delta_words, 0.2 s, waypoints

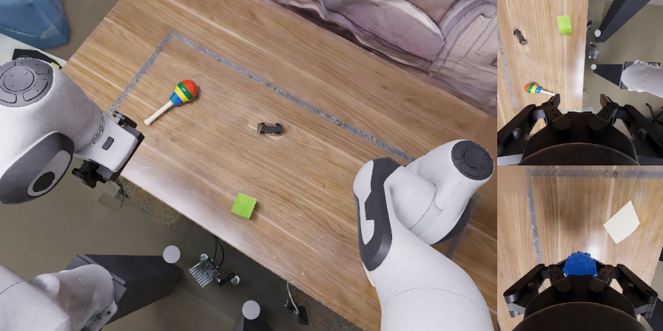R 353 863 150, 1 100 0, -50 1 -87, 42. L -268 696 196, -2 100 0, -49 -1 -87, 85. Camera 992, 0 97 25, 100 0 0

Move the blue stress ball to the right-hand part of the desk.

R right 39 down 14 tipnear 1 close 36
